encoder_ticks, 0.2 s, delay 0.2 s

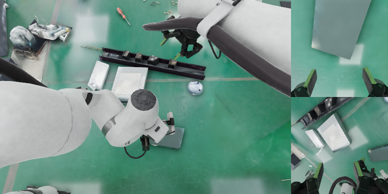R joints 15 8 4 -108 26 122 38, 570 -61 316, 1 41 -91, -51 -78 -36, 65. L joints -48 13 2 -142 -2 155 33, 321 -3 50, -2 0 -100, -97 -25 2, 91. Camera 120 -39 851, 43 6 -90, 15 -99 0
2217,2137,2096,820,2348,3434,2485,65,1498,2200,2068,430,2020,3809,2424,91

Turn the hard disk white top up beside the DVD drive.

2217,2137,2096,820,2348,3434,2485,66,1489,2224,2072,447,2037,3823,2410,90
